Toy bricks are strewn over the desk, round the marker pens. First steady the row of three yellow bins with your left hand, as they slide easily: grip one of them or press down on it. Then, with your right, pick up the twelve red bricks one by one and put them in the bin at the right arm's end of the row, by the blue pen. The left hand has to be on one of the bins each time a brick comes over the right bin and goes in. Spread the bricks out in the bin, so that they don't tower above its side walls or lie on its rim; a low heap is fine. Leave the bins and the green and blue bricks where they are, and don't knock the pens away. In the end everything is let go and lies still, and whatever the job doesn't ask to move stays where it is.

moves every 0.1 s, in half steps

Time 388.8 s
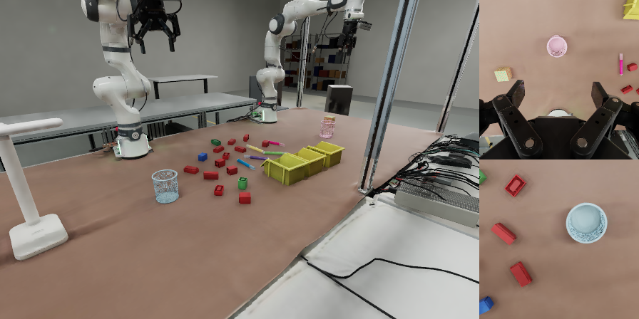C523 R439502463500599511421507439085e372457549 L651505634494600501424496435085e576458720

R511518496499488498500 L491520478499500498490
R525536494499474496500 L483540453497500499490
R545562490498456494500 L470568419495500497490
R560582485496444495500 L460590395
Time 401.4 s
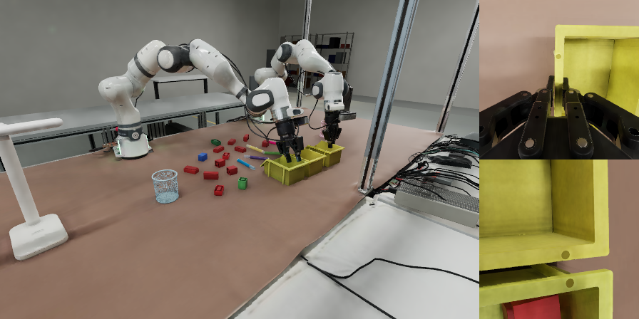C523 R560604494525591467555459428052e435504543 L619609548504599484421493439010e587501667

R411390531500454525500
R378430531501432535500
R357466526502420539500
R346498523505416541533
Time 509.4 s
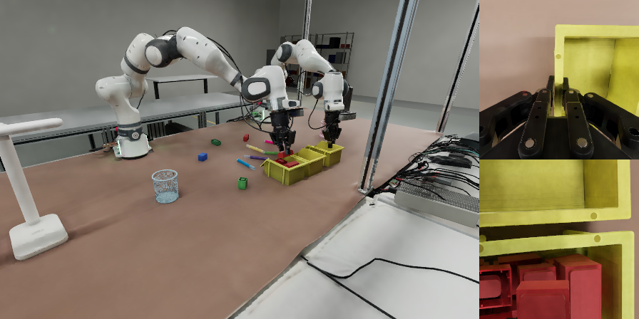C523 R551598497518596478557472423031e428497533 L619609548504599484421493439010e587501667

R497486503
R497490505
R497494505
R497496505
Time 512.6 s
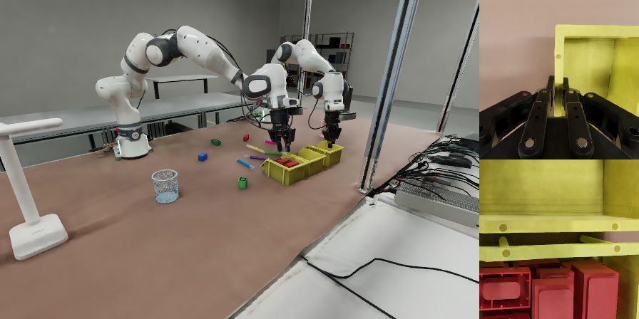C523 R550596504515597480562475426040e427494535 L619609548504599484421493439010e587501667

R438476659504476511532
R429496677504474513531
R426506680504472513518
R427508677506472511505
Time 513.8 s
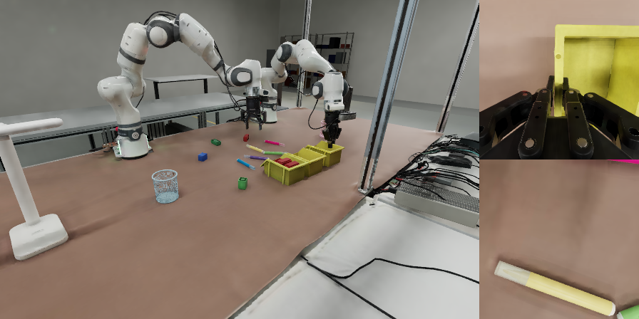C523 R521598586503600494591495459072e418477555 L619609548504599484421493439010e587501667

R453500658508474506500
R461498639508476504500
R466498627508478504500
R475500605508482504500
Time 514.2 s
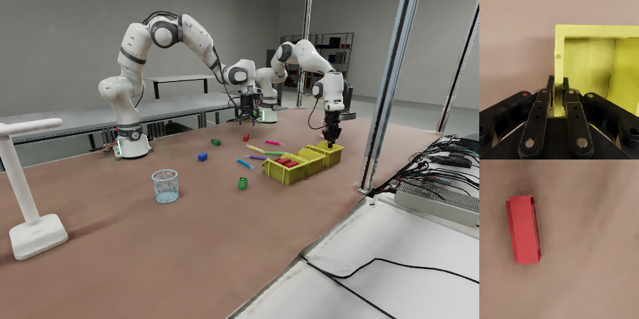C523 R513598608501600497596499471072e418477560 L619609548504599484421493439010e587501667

R484502592507486502500
R496502558505492503500
R507504534504496501500
R514504517
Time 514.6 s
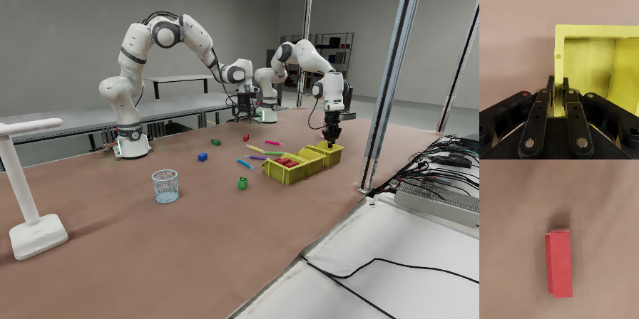C523 R509598616499600498597500476072e418477563 L619609548504599484421493439010e587501667

R518504509
R518504509
R518504509
R518504509
R518502509
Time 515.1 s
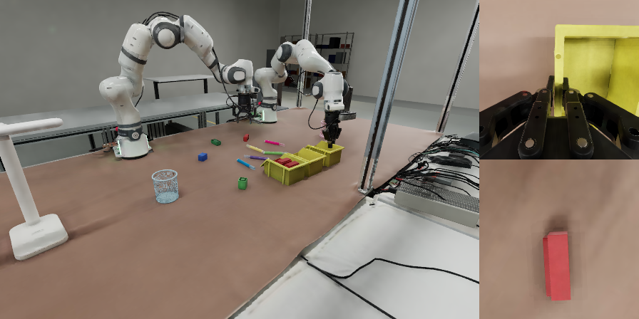C523 R510598617499600499597500475072e419477563 L619609548504599484421493439010e587501667

R513500506
R508500504
hold
hold
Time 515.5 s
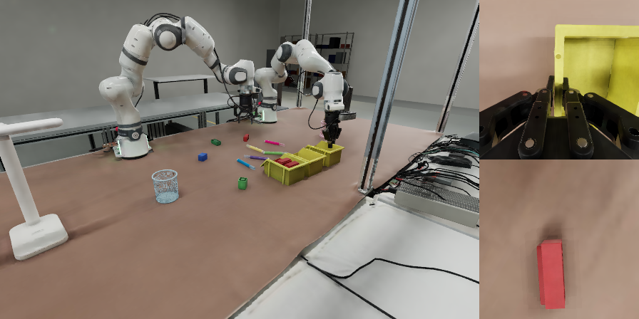C523 R512599617499600500597501475072e420479562 L619609548504599484421493439010e587501667

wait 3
R499498496
R499498496
R499498496
R499498496
R499498496
R504516505
R511534515497498499500
R516560524497496499500
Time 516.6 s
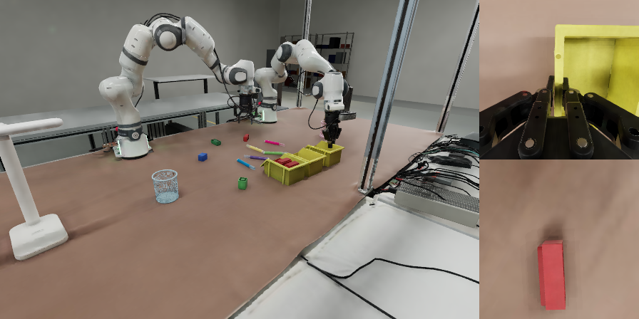C523 R512599618499600500597501476072e421480562 L619609548504599484421493439010e587501667

R524584534
R528594533
R528596527
R523586520
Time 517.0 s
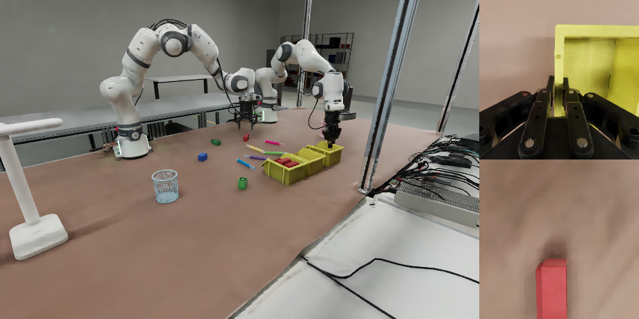C523 R512611621498600500598502479072e426485564 L619609548504599484421493439010e587501667

R521572512
R511554507499506496500
R503542503499506496500
R503528503499506496500
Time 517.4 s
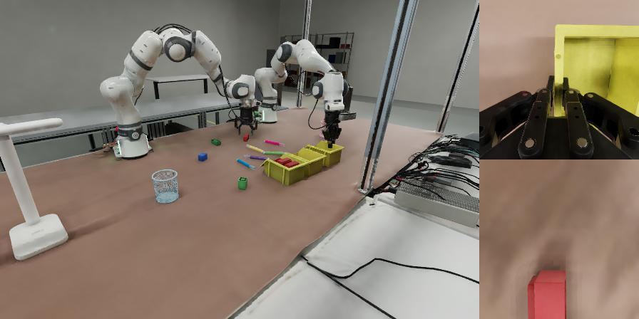C523 R512618621498600501598503480072e429490564 L619609548504599484421493439010e587501667

R503518503498506494500
R504512505498506494500
R504510505498506494500
R503510503497504497460
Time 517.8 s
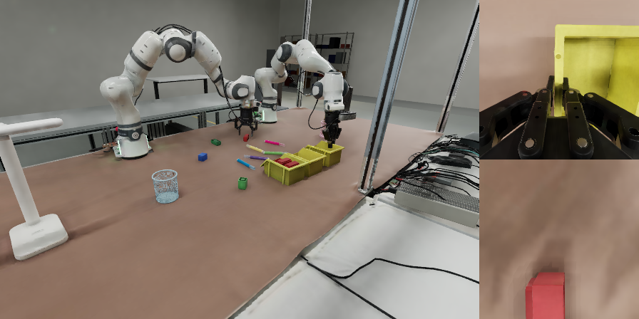C523 R513619621498600501598502479071e430490564 L619609548504599484421493439010e587501667

R501510504497504497460
R501510504497504497460
R501508504499504496460
R501504502499502498461
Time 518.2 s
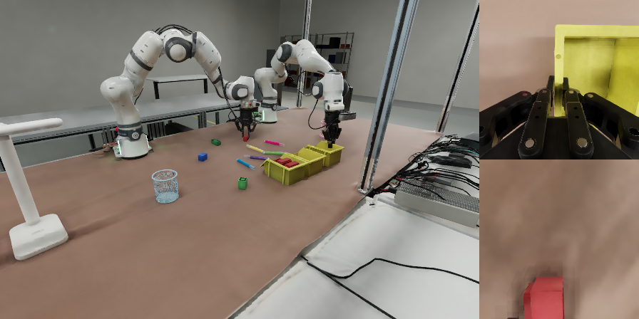C523 R513620622500600500597500477026e430490565 L619609548504599484421493439010e587501667

R502502499500500500470
R501500496500500500477
R501500496500500500477
R501480496500500500477
R501460496
R503426484500502500490
R506394473501506502490
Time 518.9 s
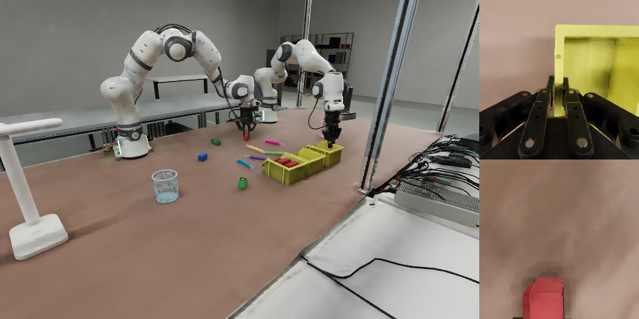C523 R514617621502600499597498477023e428489564 L619609548504599484421493439010e587501667

R513382429501514504490
R515386390502520506490
R520408355502524506490
R521432338504524507490
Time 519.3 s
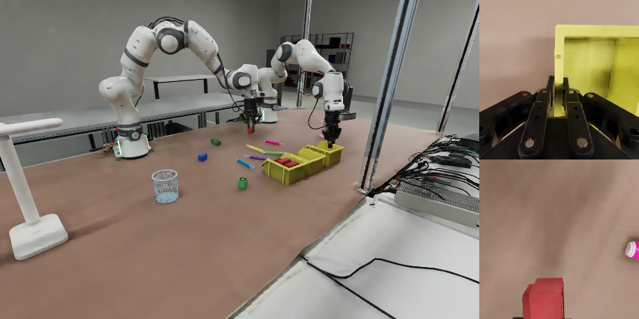C523 R521603605503600498594496465023e423482559 L619609548504599484421493439010e587501667

R518448336505524509490
R519456338505524509490
R523458343507524508490
R528454348506524506490
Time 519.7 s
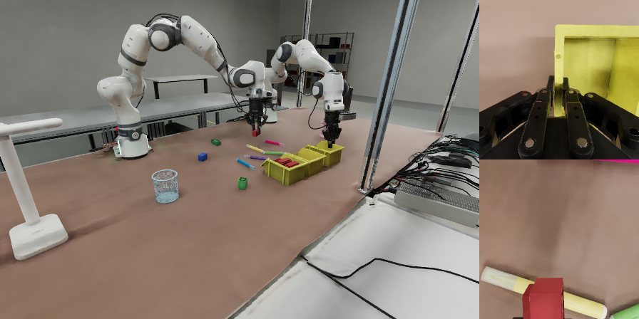C523 R526598577502600497587496451023e420480551 L619609548504599484421493439010e587501667

R531454349506522506490
R535458350508522506490
R538466351508522506490
R542476352510524505490
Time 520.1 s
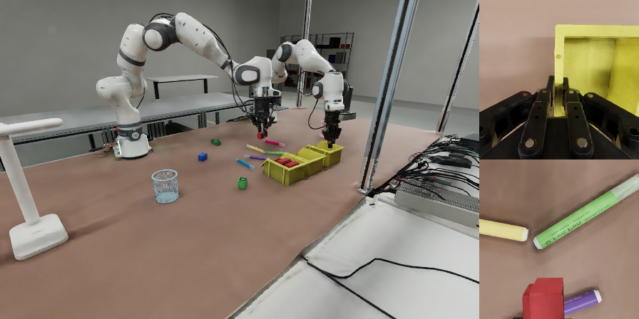C523 R532593551502600495579495439023e420481545 L619609548504599484421493439010e587501667

R547490354512524505490
R552500357512524505490
R552506363514522504490
R553508371514520504490
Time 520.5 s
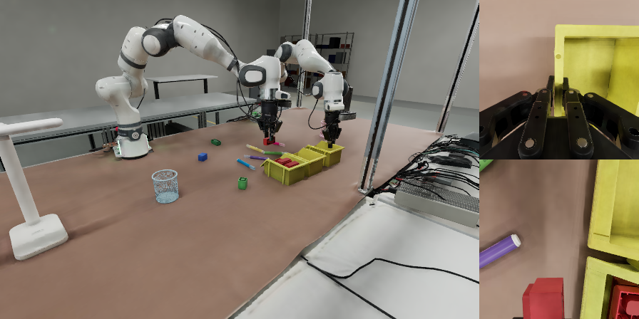C523 R537593525501600494569494428023e423487538 L619609548504599484421493439010e587501667

R551506387514516504490
R548504400514514504490
R544502423515512501490
R540500436515510501490
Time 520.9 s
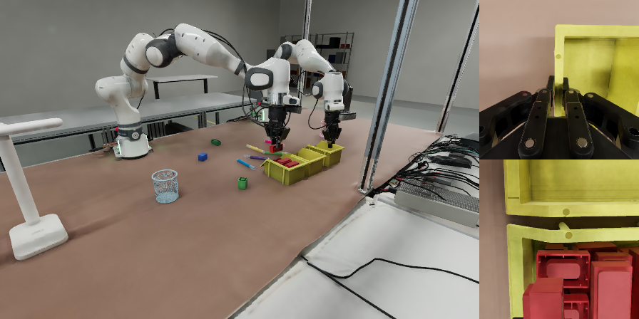C523 R543595507500600494561495421023e428497533 L619609548504599484421493439010e587501667

R529498467515504501490
R520496491513498502490
R514494510513496502490
R509492520513494502490
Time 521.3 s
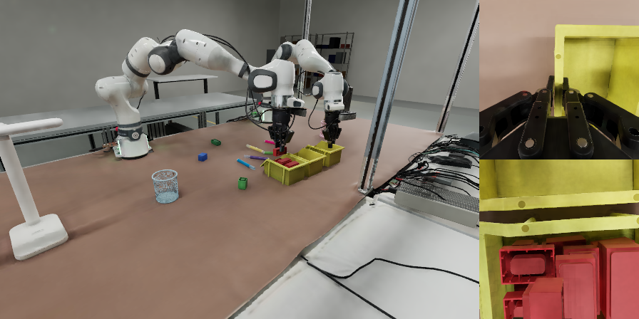C523 R545596501500600494558495419023e430502531 L619609548504599484421493439010e587501667

R506490523513494502490
R504490524513494500490
R504492520511494501490
R504496511506496500490
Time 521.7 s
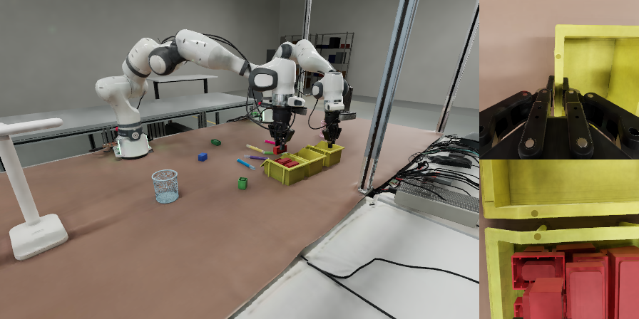C523 R546594503500600499560499420023e431503532 L619609548504599484421493439010e587501667

R502500506
hold
hold
hold
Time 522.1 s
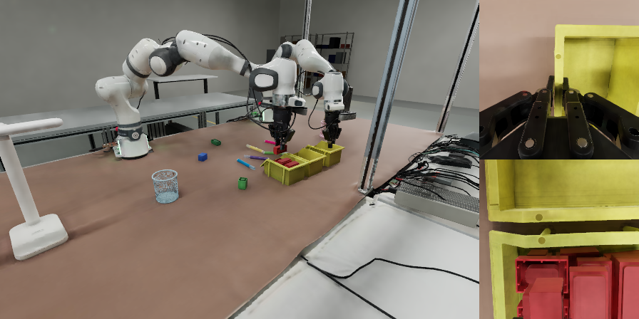C523 R546594504499600500560500420023e431504531 L619609548504599484421493439010e587501667

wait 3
R501520497
R505544496
R507556496
R510562492
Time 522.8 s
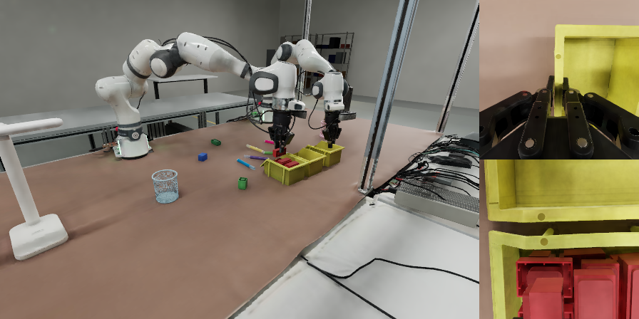C523 R545599505498600501560502420023e432506531 L619609548504599484421493439010e587501667

R513548489
R513530487
R505512490497500497514
R499502492495498497510
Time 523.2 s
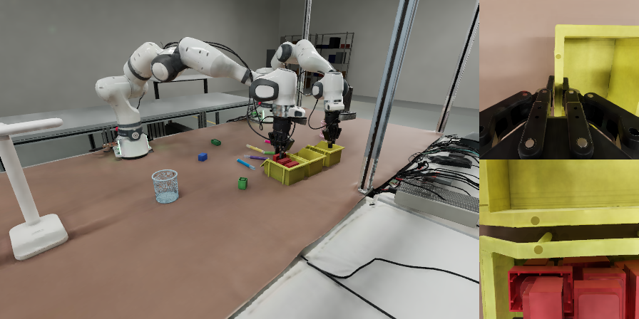C523 R546604505498600502560503420026e433509530 L619609548504599484421493439010e587501667

R494492494495498497510
R490486495
R486466496
R482448497
